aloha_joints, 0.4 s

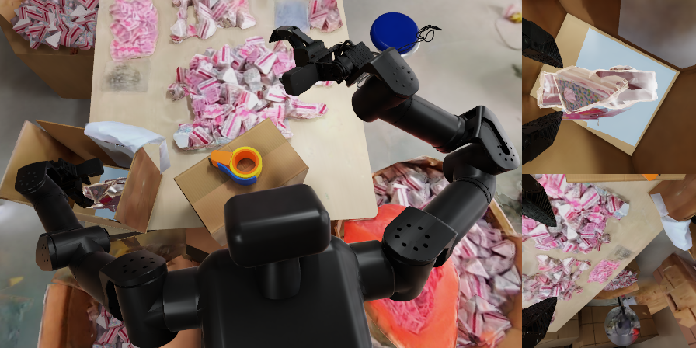R joints -65 -56 52 -125 0 31 52, 546 -81 589, 56 55 -61, 64 19 75, 95. L joints -37 43 -9 -30 -55 -24 -69, 407 588 147, 0 -1 -100, -99 -17 0, 65. Camera 3 27 1342, 30 -4 -95, -15 -99 0
[-0.638, 0.757, -0.149, -0.522, -0.956, -0.412, -1.204, 0.68, -1.131, -0.985, 0.900, -2.175, 0.003, 0.547, 0.912, 1.00]

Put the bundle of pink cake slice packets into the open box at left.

[-0.569, 0.775, -0.111, -0.649, -0.914, -0.368, -1.274, 0.68, -1.131, -0.985, 0.900, -2.175, 0.003, 0.547, 0.912, 1.00]
